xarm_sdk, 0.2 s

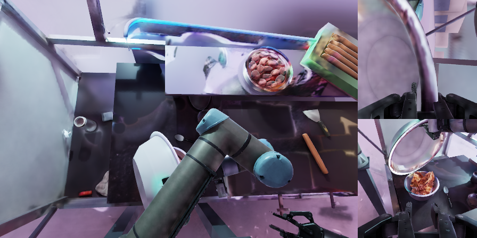R 251 -350 413, 27 72 -64, 94 -35 0, 34. L 397 14 450, -27 93 -23, -11 21 97, 17. Camera 473 18 993, 22 -8 -97, -2 -100 8
right.set_servo_cartesian([250.7, -349.8, 413.3, 179.7, -50.3, 70.0])
right.set_gripper_position(329)
left.set_servo_cartesian([397.2, 13.6, 450.2, 103.5, 2.8, -163.1])
left.set_gripper_position(163)

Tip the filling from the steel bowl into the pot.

right.set_servo_cartesian([250.7, -349.8, 413.4, 179.6, -50.3, 70.0])
right.set_gripper_position(327)
left.set_servo_cartesian([409.3, 40.8, 456.5, 108.5, 0.8, -160.5])
left.set_gripper_position(2)
